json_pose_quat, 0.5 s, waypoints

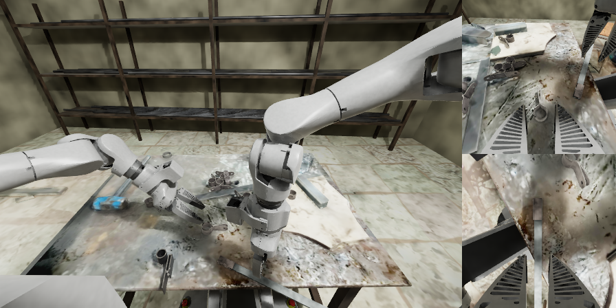R 45 -50 74, 0 0 -100, 90 -43 0, 42. L 207 136 93, 3 -66 -75, -100 -5 0, 54. Base. Camera -237 26 589, 86 0 -51, 0 -100 -1
{"right": {"position": [0.045, -0.050, 0.074], "rotation": [0.000, 0.846, 0.534, -0.002], "gripper": 0.042}, "left": {"position": [0.207, 0.136, 0.093], "rotation": [0.246, 0.679, -0.642, 0.258], "gripper": 0.054}, "base": [0.000, 0.000, 0.000]}

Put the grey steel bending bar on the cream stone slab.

{"right": {"position": [0.046, -0.048, 0.016], "rotation": [0.002, 0.845, 0.535, 0.001], "gripper": 0.037}, "left": {"gripper": 0.056}}
